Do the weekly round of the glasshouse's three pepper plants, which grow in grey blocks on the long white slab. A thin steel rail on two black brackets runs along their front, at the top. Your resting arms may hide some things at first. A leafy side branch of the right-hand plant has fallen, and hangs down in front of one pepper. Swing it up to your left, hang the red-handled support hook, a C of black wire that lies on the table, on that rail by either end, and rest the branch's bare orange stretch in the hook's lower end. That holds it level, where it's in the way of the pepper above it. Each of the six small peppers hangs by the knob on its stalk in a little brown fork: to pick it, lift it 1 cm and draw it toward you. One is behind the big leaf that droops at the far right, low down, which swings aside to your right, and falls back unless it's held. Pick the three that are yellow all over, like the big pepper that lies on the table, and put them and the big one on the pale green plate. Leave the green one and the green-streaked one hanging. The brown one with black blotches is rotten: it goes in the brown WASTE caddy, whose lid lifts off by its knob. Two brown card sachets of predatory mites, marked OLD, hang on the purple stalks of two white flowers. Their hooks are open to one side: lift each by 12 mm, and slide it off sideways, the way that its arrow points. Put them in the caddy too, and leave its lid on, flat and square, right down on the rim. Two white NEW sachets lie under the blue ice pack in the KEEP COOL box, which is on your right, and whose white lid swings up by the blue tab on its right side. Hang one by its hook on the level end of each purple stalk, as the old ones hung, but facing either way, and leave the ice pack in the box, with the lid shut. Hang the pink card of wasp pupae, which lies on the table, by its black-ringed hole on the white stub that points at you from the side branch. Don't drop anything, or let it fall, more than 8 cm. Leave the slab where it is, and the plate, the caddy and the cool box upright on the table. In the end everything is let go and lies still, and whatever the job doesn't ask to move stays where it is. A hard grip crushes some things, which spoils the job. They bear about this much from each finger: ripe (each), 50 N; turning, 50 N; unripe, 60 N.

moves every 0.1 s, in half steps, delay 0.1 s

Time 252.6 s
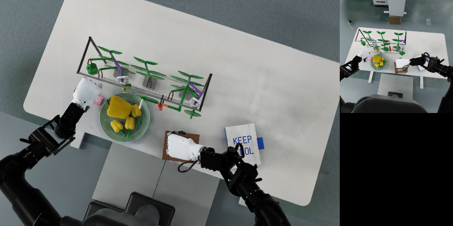C582 R512857267499600502401499511045e572774213 L427881317500600500545500589088e377804243

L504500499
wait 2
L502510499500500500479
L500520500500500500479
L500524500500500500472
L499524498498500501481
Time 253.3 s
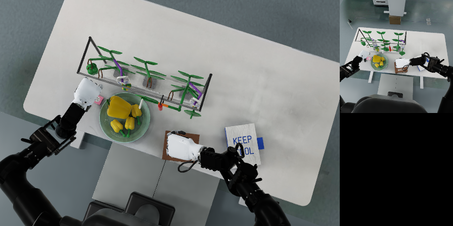C582 R512857267499600502401499511045e572774213 L428883317500600501546499589066e378805243

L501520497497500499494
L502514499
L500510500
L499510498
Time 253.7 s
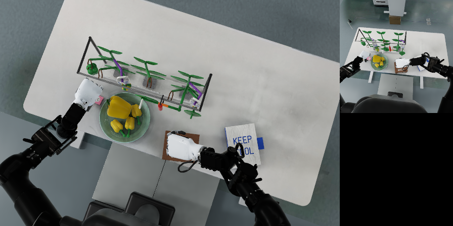C582 R512857267499600502401499511045e572774213 L428886317501600500546500589052e380807243

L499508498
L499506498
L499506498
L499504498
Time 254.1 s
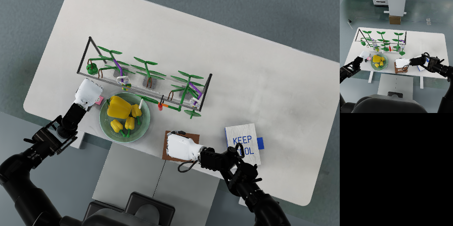C582 R512857267499600502401499511045e572774213 L428887317501600500546500589052e380807243

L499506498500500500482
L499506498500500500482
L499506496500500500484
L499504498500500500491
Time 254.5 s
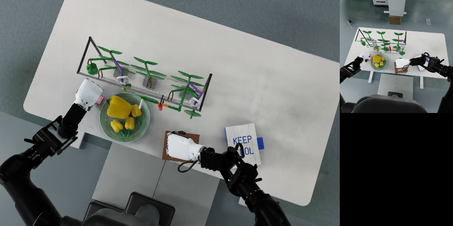C582 R512857267499600502401499511045e572774213 L428887317501600500546499589034e380808243

L497504499500500500495
L497504499500500500495
L497504497499500503495
L499500496499500503490
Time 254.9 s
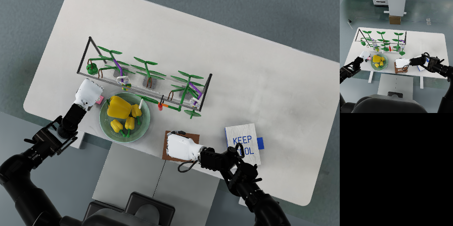C582 R512857267499600502401499511045e572774213 L428888317501600501546499589033e380808243

L499496496
L499486498
L498474501
L498466505
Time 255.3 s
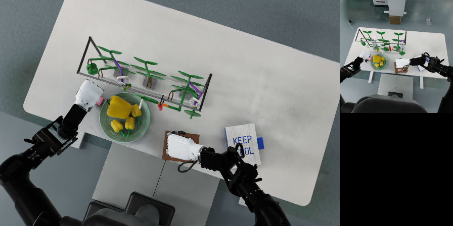C582 R512857267499600502401499511045e572774213 L428886316500600499546501589033e380807243

L498470507
L498470507
L498468507
L498468507
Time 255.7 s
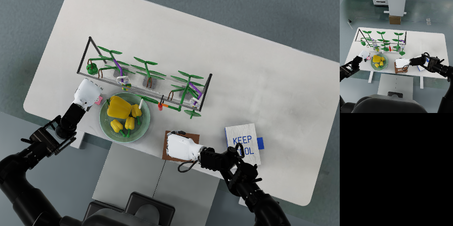C582 R512857267499600502401499511045e572774213 L428881316500600499546501589033e378804243

L498478507
L500488506
L499494504
L501494504
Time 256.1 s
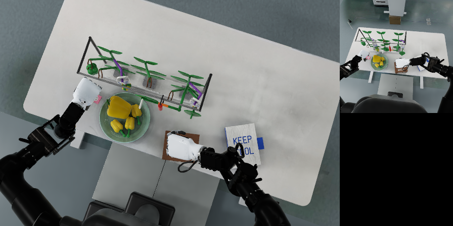C582 R512857267499600502401499511045e572774213 L428879316500600500546501589033e377803243

L501494504
L499494504
L499496504
hold
hold
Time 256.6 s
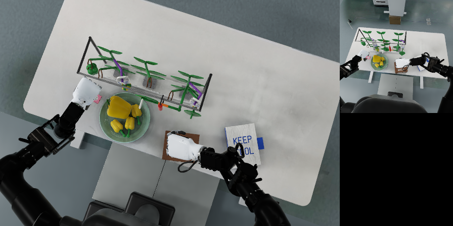C582 R512857267499600502401499511045e572774213 L428878317500600500546500589033e377803243

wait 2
L502500499499498498490e499500498
L502498495497496492490e497498497
L501496491494492489490e492494496
L499494485489488487490e490490495
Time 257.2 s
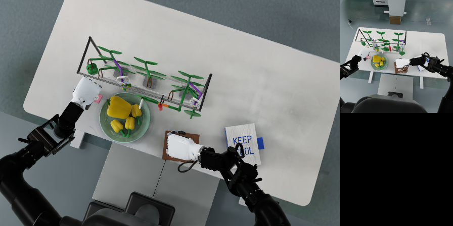C582 R512857267499600502401499511045e572774213 L428878316504600499544499590033e376802243

L501490485487486481490e487488494
L502488482486482477490e485486493
L501484478485480474490e484482491
L504480480482478472490e482480489
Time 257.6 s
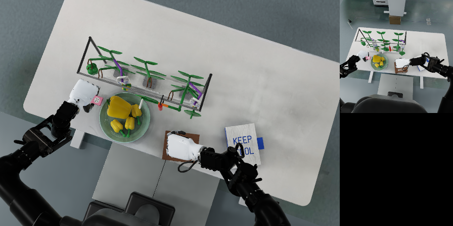C582 R512857267499600502401499511045e572774213 L430875313521597490533503594033e374800242

L502478480482476472490e483480489
L504474480481476470490e483478489
L504472480480474471490e483476487
L505468484480474471490e483476489
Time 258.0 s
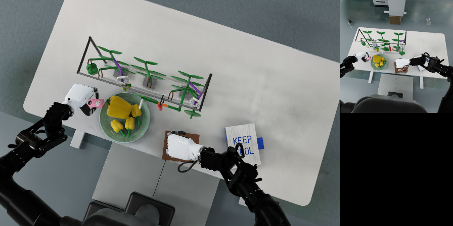C582 R512857267499600502401499511045e572774213 L432870309545588482517511598033e371796240

L505466484480476471490e483476489
L501466485480476473490e485476488
L502468487483476476490e485478488
L502472487484478478490e488480489
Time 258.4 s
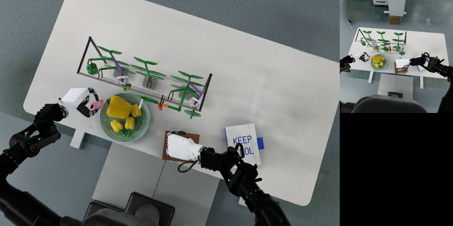C582 R512857267499600502401499511045e572774213 L434862306567572481502523597033e368791238

L502476489483482481490e490482491
L501478491486484484490e492484494
L502480493489486487490e494486494
L500488494490490491490e494488496
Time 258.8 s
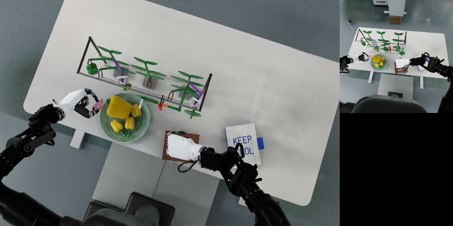C582 R512857267499600502401499511045e572774213 L435856304579559484494534594033e366788236

L498494494494494496490e497494497
L497498497e499498498
hold
L499504498
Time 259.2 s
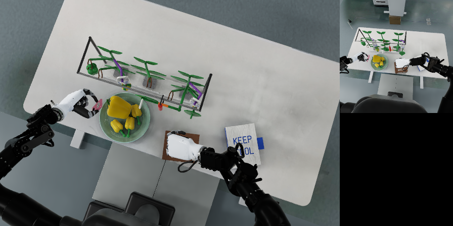C582 R512857267499600502401499511045e572774213 L435855304582556485491537592033e365787236

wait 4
L501500497499500498490e500502500
L509498497497498492490e500504500
L522496497494494487490e503510501
L530494496492490482490e504516501
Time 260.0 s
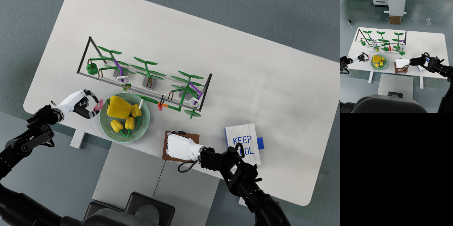C582 R512857267499600502401499511045e572774213 L437855303584553485491539591033e365788236

L539490495489488474490e504522499
L546490493485486469490e506526498
L551488493482482466490e508530497
L551484495479480463490e509534497
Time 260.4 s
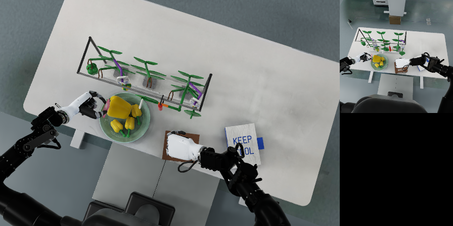C582 R512857267499600502401499511045e572774213 L445852303593534490491550586033e366792235

L552484493476478460490e511538494
L551484495471474457490e512540492
L549482496467472454490e513542489
L545482495465472453490e514544487
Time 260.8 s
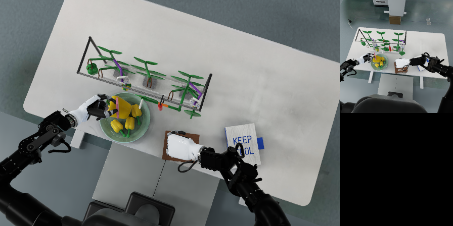C582 R512857267499600502401499511045e572774213 L455848302600504505494568573033e369799234

L539486497461472454490e516546484
L535488498457470454490e517546482
L530492496454470452490e518546479
L526496495452472451490e519546475
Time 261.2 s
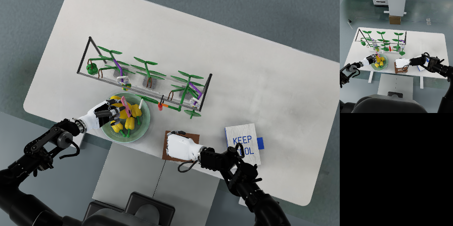C582 R512857267499600502401499511045e572774213 L462845303592475531507587549033e372808231

L521500495450472452490e523546473
L519504494448472454490e524544471
L518504490448474454490e523542469
L517506488448478454490e525540468
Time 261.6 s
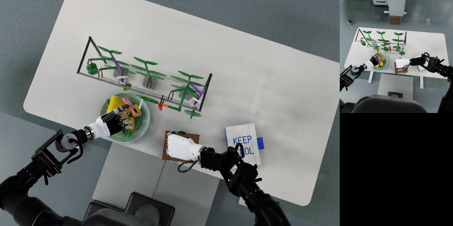C582 R512857267499600502401499511045e572774213 L466844302571463560533593519033e376817226

L516508486448480454490e525538468
L516506484448482454490e527534468
L514504485452484457490e526532466
L513504483454488459490e524528466
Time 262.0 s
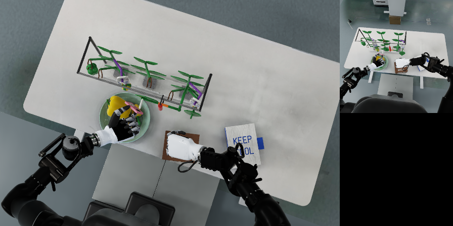C582 R512857267499600502401499511046e572774213 L469845300548470582562578492032e381824219

L513502483457488460490e525524468
L511500483460490463490e523522469
L509496484464492464490e522520471
L510494486467494467490e521516474
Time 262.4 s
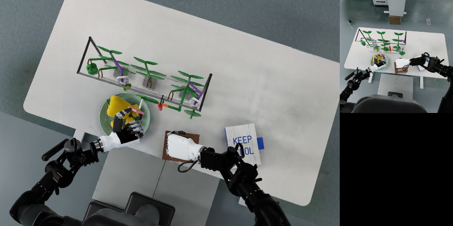C582 R512857267499600502401499511046e572774213 L471845297535486593582552477032e386829213

L508494487473494471490e518514477
L505494490480496477490e514510480
L502496493483496482490e511508483
L502496495487498486490e509506489
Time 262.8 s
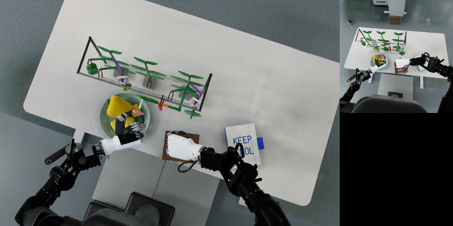C582 R512857267499600502401499511046e572774213 L473843294530497595591530472032e389832209

L501498497493498492490e506504494
Le503502497
hold
hold
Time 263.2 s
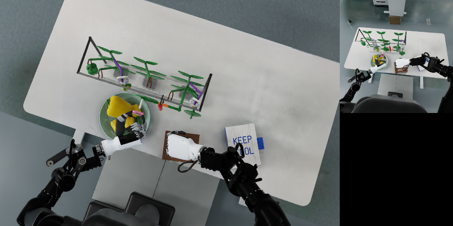C582 R512857267499600502401499511046e572774213 L473843294529499596593524472032e390832208

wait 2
L499500503498504501490
L500500506498508501490
L500498513e476482536
L503498514e474482536
L497500516
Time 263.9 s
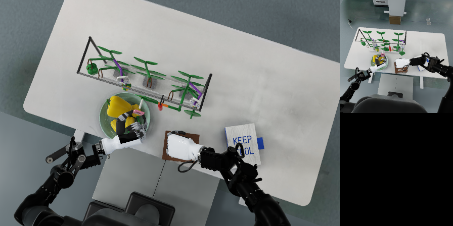C582 R512857267499600502401499511046e572774213 L474843295532500595592523469032e388831211

L500500513
L503500508
L504500505e485486524
L504500507e484484527
